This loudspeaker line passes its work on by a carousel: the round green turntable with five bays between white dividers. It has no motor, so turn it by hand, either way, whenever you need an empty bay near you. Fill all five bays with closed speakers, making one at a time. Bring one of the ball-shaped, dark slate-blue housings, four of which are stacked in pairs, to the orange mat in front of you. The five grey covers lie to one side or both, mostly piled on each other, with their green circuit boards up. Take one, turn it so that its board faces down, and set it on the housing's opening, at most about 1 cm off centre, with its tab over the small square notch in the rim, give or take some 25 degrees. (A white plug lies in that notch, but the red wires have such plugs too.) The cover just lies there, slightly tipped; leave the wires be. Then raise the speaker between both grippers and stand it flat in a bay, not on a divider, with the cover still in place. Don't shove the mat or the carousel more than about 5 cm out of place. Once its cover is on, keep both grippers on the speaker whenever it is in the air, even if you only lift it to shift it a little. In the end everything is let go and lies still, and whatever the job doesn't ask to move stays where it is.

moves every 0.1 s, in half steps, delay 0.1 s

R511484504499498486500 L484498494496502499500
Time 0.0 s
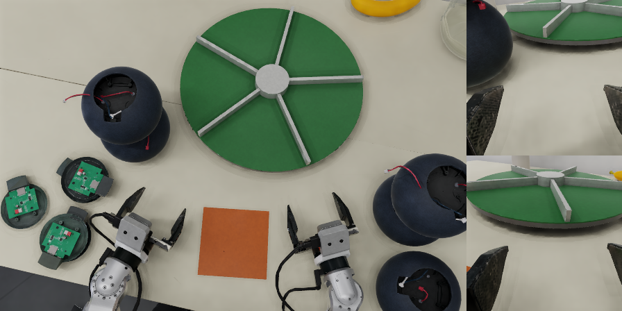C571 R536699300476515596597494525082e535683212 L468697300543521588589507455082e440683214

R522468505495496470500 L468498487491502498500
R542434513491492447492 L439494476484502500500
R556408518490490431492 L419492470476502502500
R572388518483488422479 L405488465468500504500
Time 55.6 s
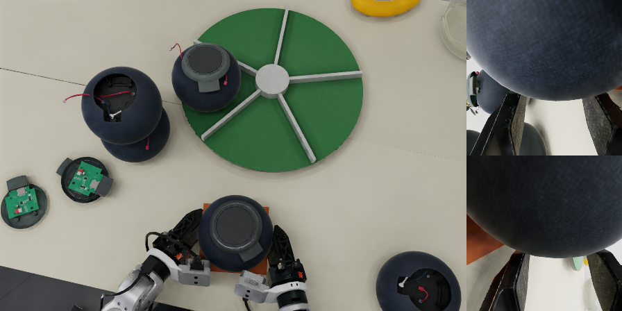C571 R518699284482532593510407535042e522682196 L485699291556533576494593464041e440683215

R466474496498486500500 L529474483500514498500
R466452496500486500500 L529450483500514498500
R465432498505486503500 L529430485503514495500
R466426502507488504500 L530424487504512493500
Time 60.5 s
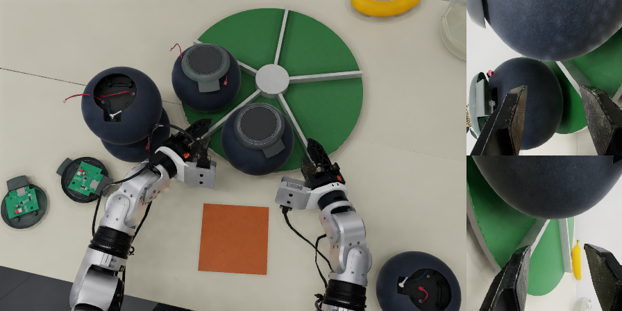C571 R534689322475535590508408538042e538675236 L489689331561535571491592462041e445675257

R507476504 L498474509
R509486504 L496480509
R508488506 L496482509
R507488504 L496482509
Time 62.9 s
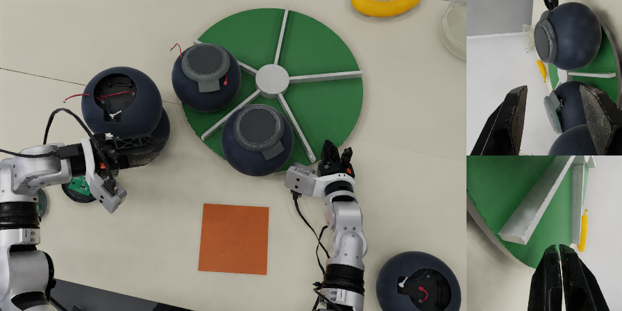C571 R545698329498541591503409541000e537671242 L471663312590534527467594491041e425654262

R494526499
R486510493 L493498506496496501500
R477502489500494498500 L492494510493494504500
R458500477499490496500 L484488520485486508500
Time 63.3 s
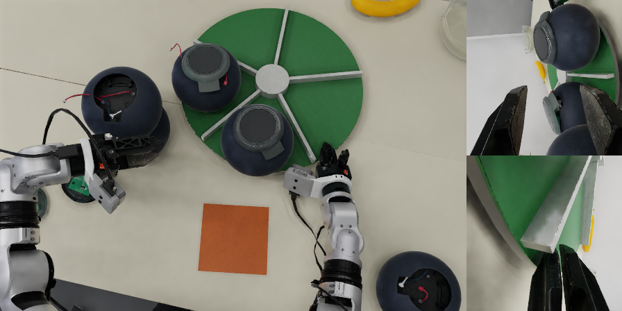C571 R544702328498542591503409542000e537670243 L470663312590535527467594490041e425654262

R442498471499488496500 L478484528480480511500
R414494467501482496500 L472480539475472514495
R387496465500474498500 L470476546471466517495
R364496475500468498500 L465478551470456520493
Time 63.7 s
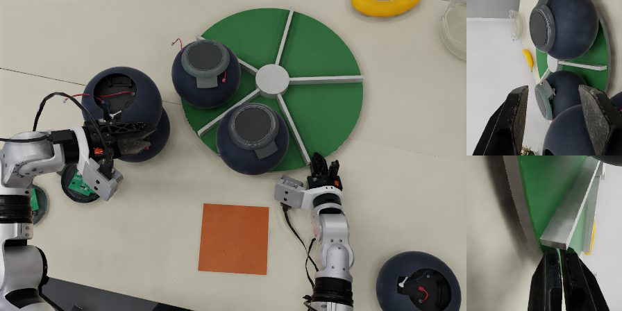C571 R538703323496543590500410543000e534676237 L467660317583545533461589476039e424649264

R356496481500466498500 L463480554468450522495
R357496495500466498500 L462484556473446523493
R359496505501466498500 L460486557477442524495
R363500518499468496500 L454494558481438525494
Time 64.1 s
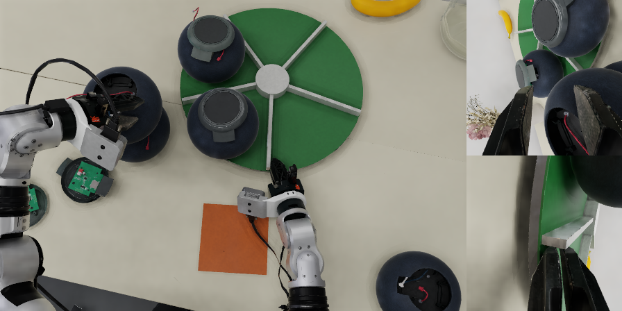C571 R517702321481543588494410543000e528679235 L463655326566561545460578452030e426643266

R363502528499470496500 L454494558485436524500
R377504535500474498500 L457498553489442523500
R392506538500478498500 L460504549492446520500
R419510530500484498500 L464506539496456517500
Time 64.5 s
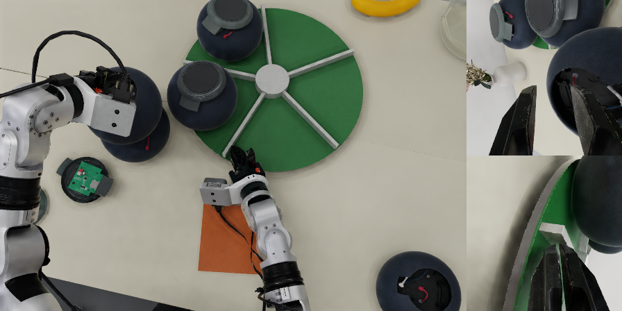C571 R497701328469543585488410541000e521673244 L457653336539572557468569435026e429638269

R437516521498490499500 L468508530497464515500
R469500497496494499500 L477504518500478508500
R490486476494496499500 L486504510499488504500
R502454473 L491500504
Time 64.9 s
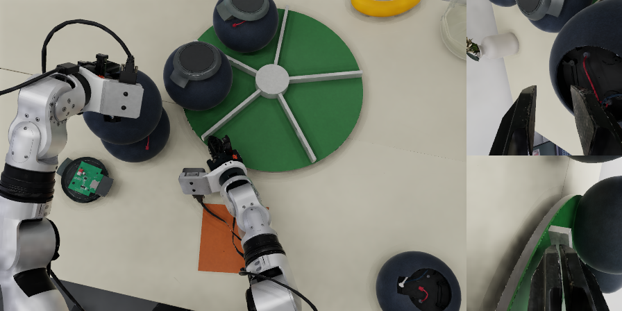C571 R488702331464545582485411543000e515663253 L453654340524575562476566429026e432637271

R500432482505496497500 L495500503
R491450490506496499500 L497498503
R488472495 L497498503
R489492496
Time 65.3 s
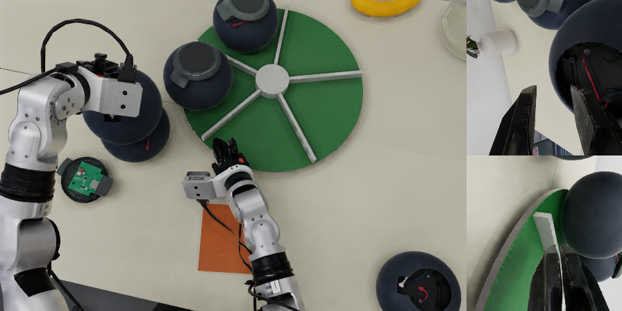C571 R490695328464544582485410542000e519672246 L453654340522575562476566429026e433637271

R489496496
R491496496
R491500496
R491498498
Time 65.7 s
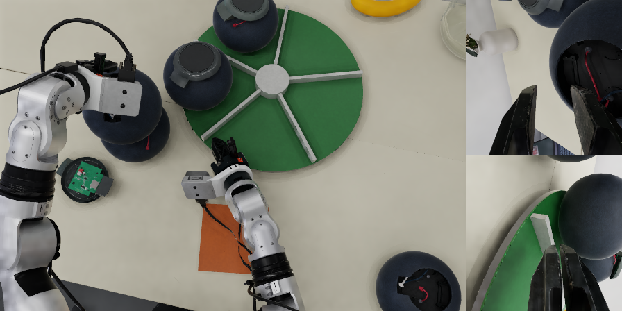C571 R490694328464544582484410541000e519672246 L452654340522575562476566429026e433637271

R494500499
hold
hold
hold
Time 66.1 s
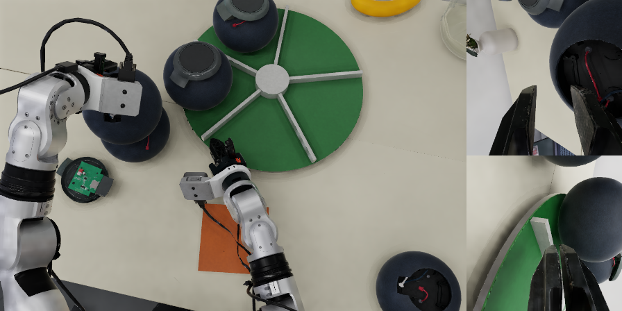C571 R489694328464544582484410541000e519672246 L452654340522575562476566429026e433637271

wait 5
L505510505500502500500
L509518512
L513530522502502500500
L512538526
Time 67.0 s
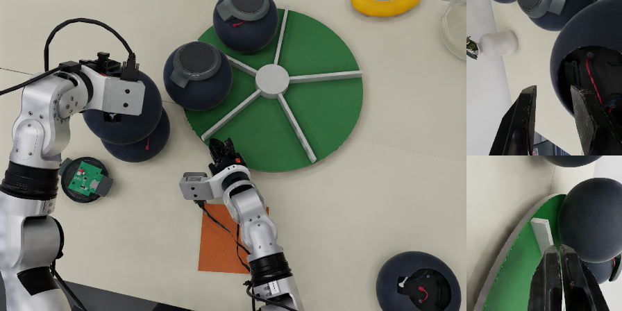C571 R489694328464544582484410541000e519672246 L454655342523575562477566429026e434637272

L513540528502502501500
L510538526
L504526518
L497514507
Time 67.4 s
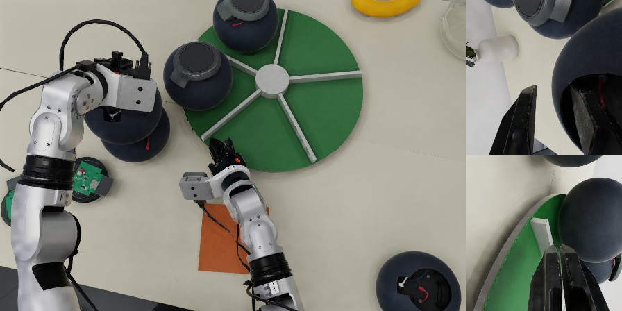C571 R489694328464544582484410541000e519672246 L457661346524574563476567430026e439638273

L496506501
L500502500500502502474
L498502500500502502474
L499500502500502502487
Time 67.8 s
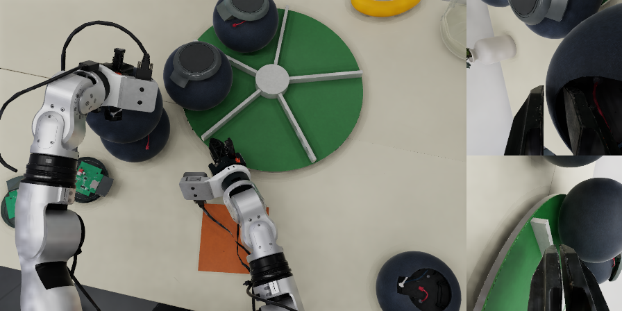C571 R489694328464544582484410541000e519672246 L457663346523575562476566429012e440638274

L499498502500500502490
L499498502500500502490
L500498500502500500490
L500482500
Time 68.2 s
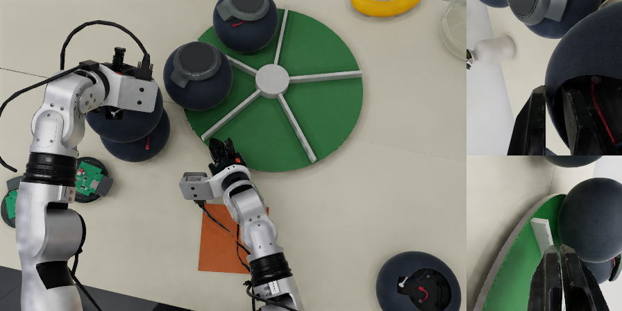C571 R489694328464544582484410541000e519672246 L457663347524575562475566430011e441637274

L500464500
L500454500
L502448500
L504468499
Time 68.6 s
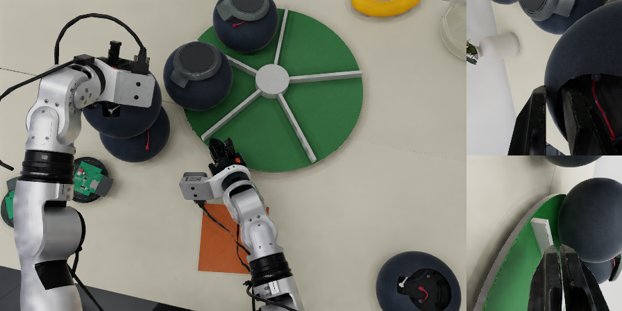C571 R489694328464544582484410541000e519672246 L456658347523574563475567430010e441635274

L501484498
L502494500
L506492499
L504492499
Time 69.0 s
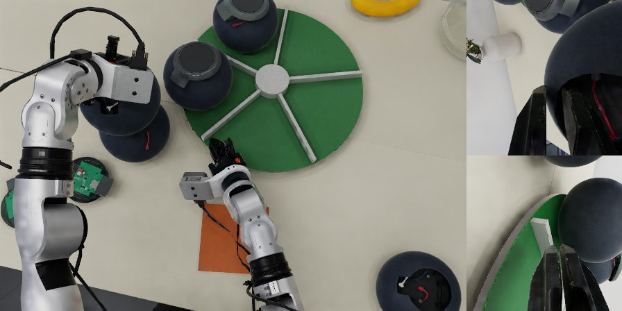C571 R489694328464544582484410541000e519672246 L456656347523575562475566429010e443632274

L506490501
L502492501
L500494500
L504498499
